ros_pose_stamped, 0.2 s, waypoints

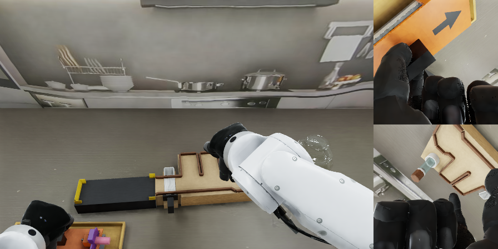R 471 -99 189, 0 0 -100, -100 -10 0, 46, tips -28 -124 179, -31 -188 180, -13 -137 112, 2 -131 102, 13 -132 90. L 353 281 61, -1 -1 -100, 100 6 -1, 12, tips 8 134 181, 3 165 177, 2 139 117, 13 138 107, 27 128 86. Camera 73 -8 682, 73 0 -68, 1 -100 1
right_pose: {position: {x: 0.4715, y: -0.0990, z: 0.1894}, orientation: {x: 0.741, y: -0.671, z: 0.000, w: 0.001}}
right_gripper: {position: 0.0465}
right_thumb: {thumb_x: -0.0285, thumb_y: -0.1244, thumb_z: 0.1785}
right_index: {index_x: -0.0305, index_y: -0.1881, index_z: 0.1796}
right_middle: {middle_x: -0.0130, middle_y: -0.1366, middle_z: 0.1122}
right_ring: {ring_x: 0.0015, ring_y: -0.1309, ring_z: 0.1024}
right_little: {little_x: 0.0128, little_y: -0.1320, little_z: 0.0902}
left_pose: {position: {x: 0.3533, y: 0.2809, z: 0.0610}, orientation: {x: 0.685, y: 0.728, z: -0.006, w: 0.001}}
left_gripper: {position: 0.0120}
left_thumb: {thumb_x: 0.0075, thumb_y: 0.1344, thumb_z: 0.1807}
left_index: {index_x: 0.0029, index_y: 0.1646, index_z: 0.1769}
left_middle: {middle_x: 0.0021, middle_y: 0.1392, middle_z: 0.1170}
left_ring: {ring_x: 0.0131, ring_y: 0.1381, ring_z: 0.1066}
left_little: {little_x: 0.0267, little_y: 0.1283, little_z: 0.0864}

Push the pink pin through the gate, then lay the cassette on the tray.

right_pose: {position: {x: 0.4716, y: -0.0989, z: 0.1895}, orientation: {x: 0.741, y: -0.672, z: 0.001, w: 0.001}}
right_gripper: {position: 0.0501}
right_thumb: {thumb_x: -0.0282, thumb_y: -0.1247, thumb_z: 0.1784}
right_index: {index_x: -0.0302, index_y: -0.1877, index_z: 0.1795}
left_pose: {position: {x: 0.3533, y: 0.2800, z: 0.0560}, orientation: {x: 0.685, y: 0.728, z: -0.009, w: -0.003}}
left_gripper: {position: 0.0000}
left_thumb: {thumb_x: 0.0071, thumb_y: 0.1350, thumb_z: 0.1807}
left_index: {index_x: 0.0028, index_y: 0.1647, index_z: 0.1770}
left_ring: {ring_x: 0.0131, ring_y: 0.1381, ring_z: 0.1067}
